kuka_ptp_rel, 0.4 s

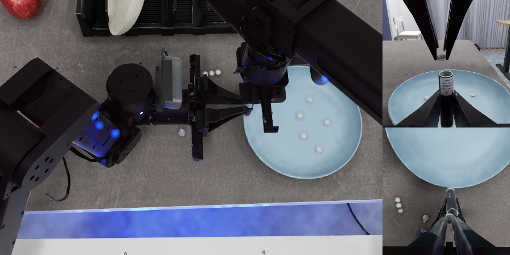R joints 38 107 95 -78 0 126, 278 -86 138, -2 0 -100, -100 -4 2, 7. L joints -37 127 46 80 51 2, 274 -79 87, 2 -100 -1, -100 -2 1, 11. Camera 2 23 845, 30 -2 -95, -1 -100 2

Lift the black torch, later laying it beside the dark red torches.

R: PTP_REL {A1 0.00, A2 0.14, A3 0.06, A4 0.08, A5 0.02, A6 0.15}
R: GRIP(4.7)
L: PTP_REL {A1 0.00, A2 -0.18, A3 0.01, A4 -0.17, A5 -0.08, A6 0.01}
L: GRIP(0.0)
